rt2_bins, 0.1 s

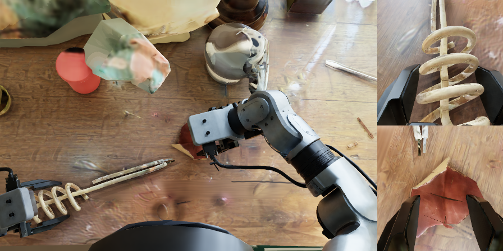R 248 -35 14, -19 58 -79, 95 30 -1, 45. L 122 210 24, 25 -77 -59, -95 -31 1, 55. Camera 129 18 689, 21 -5 -98, 4 -100 6

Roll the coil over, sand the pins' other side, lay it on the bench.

0 128 128 128 128 128 128 117 131 130 136 134 128 127 210
